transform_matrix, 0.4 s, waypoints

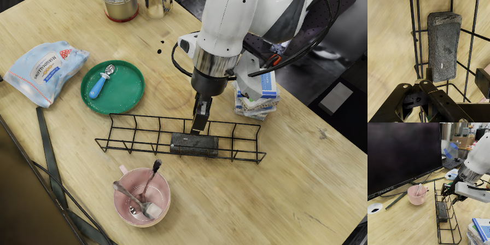R 529 176 105, 33 11 -94, 71 62 33, 59. Camera 774 402 757, -30 -34 -89, -75 66 0
matrix: -0.620 0.711 0.331 0.529 0.774 0.622 0.115 0.176 -0.124 0.327 -0.937 0.105; gripper: 0.059

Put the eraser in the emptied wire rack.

matrix: -0.623 0.712 0.325 0.521 0.773 0.624 0.116 0.172 -0.120 0.323 -0.939 0.173; gripper: 0.058
